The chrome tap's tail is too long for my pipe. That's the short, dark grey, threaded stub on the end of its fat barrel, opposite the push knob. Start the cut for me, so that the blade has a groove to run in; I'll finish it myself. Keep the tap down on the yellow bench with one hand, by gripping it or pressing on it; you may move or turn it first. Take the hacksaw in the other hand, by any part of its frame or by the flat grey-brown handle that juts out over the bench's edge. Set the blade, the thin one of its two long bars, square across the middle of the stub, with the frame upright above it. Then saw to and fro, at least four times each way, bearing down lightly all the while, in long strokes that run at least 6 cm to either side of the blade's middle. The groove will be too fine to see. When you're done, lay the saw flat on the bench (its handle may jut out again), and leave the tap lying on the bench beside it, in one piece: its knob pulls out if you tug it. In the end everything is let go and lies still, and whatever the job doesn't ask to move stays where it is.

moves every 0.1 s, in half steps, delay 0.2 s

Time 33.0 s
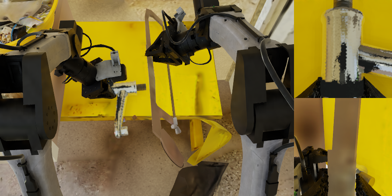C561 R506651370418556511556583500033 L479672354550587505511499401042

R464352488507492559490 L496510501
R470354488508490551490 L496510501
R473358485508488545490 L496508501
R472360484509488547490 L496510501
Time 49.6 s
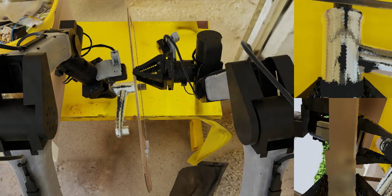C561 R496645355400505498505598519033 L479672354549587505513498401042

R501586547473508493490 L496508499
R502588545473508493490 L496508499
R503590541475510492490 L496508499
R503590535475510492490 L496508499
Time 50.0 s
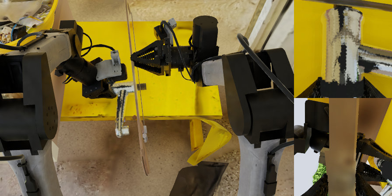C561 R495644363400505497504598520033 L479672354549587505513499401042

R504590533475512492490 L496508499
R504592531478512490490 L498508499
R504594531480512491490 L496508499
R504590531480512491490 L496508499
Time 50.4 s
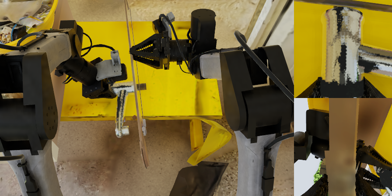C561 R495643366400504497504598519033 L479672354549587505513499401042

R504590531482512492490 L496508499
R506588527482512492490 L496508499
R507590523482512492490 L496508499
R506590519482512492490 L496508499
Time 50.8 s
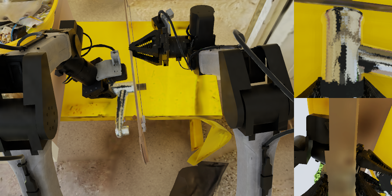C561 R494643369400504496504598519033 L479672354549587505513499401042

R507592517482512492490 L496508499
R508592515482512492490 L496508499
R507592517482512492490 L496508499
R508594515482512492490 L496508499
R506590513484512492490 L496508499
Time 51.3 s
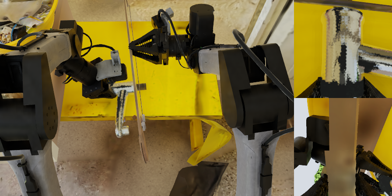C561 R494643369400504496504598518033 L479672354549587505513499401042

R507588511486512491490 L496508499
R507584511486512491490 L496508499
R507584511486512491490 L496508499
R507578511486512491490 L496508499
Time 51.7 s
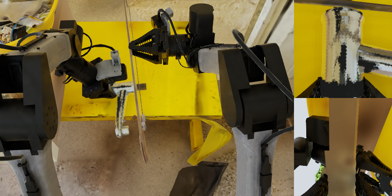C561 R494643370400504496504598517033 L479672354549587505513499401042

R507576511486512491490 L496508499
R507574511486512491490 L496508499
R508570509488512492490 L496508499
R508568509488512492490 L496508499
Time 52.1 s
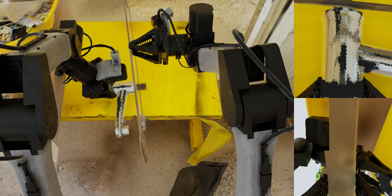C561 R494643370400505496504599516033 L479672354549587505513499401042

R508566509488512492490 L496508499
R511560479483506494490 L496508499
R515552448478500497490 L496508499
R518546420473496497490 L496508499
R518542420473494499490 L496508499
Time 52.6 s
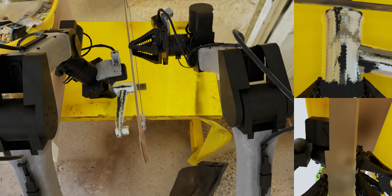C561 R494643369400505496504599516033 L479672354549587505513499401042

R518544413471494499490 L496508499
R518542403468496500490 L496508499
R522544379465496499490 L496508499
R517536400465496499490 L496508499
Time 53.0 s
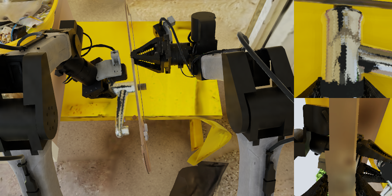C561 R496645359400505496505599515033 L479672354549587505512499401042

R519538393465498499490 L496508499
R523540368458498499490 L496508499
R519538380456496500490 L496508499
R515534412456498498490 L496508499
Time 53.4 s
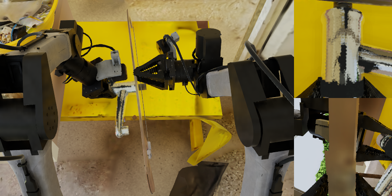C561 R498647346400506495505599514033 L479672354549587505512499401042

R515530410452498499490 L496508499
R517526400446498497490 L496508499
R518530384442498497490 L496508499
R515524404444498498490 L496508499
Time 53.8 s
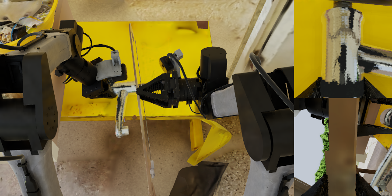C561 R500648335400506496505599516033 L479672354549587505512499401042

R508512463452498499490 L496508499
R503500516461500497490 L496508499
R501494549465502497490 L496508499
R501498549470502496490 L496508499
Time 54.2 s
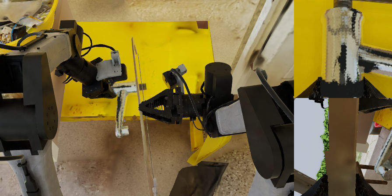C561 R501649329400506496506599513033 L479672354549587505512499401042

R500502551477500499490 L496508499
R497504552480496502490 L496508499
R492500561484494505490 L496506499
R495502545482494504490 L496508499
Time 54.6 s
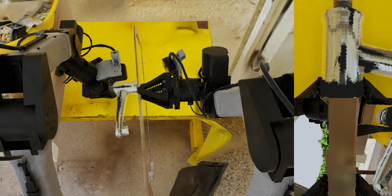C561 R500647341400509500509599511033 L479672354549587505512499401042

R494500544482494504490 L496508499
R493500552482492502490 L496508499
R489500564484492503490 L496506499
R492506548484494503490 L496506499
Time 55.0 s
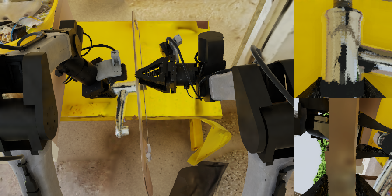C561 R498646353400508500508599515033 L479672354549587505512499401042

R495506534484494503490 L496506499
R496504526482494502490 L496506499
R494506530485494501490 L496506499
R496508526487494502490 L496506499
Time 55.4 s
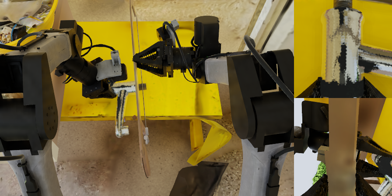C561 R497644362400508499507598516033 L479672354549587505512499401042

R496508520489494503490 L496506499
R496510513491494503490 L496506499
R497512509491494503490 L496506499
R497514509493496502490 L496506499
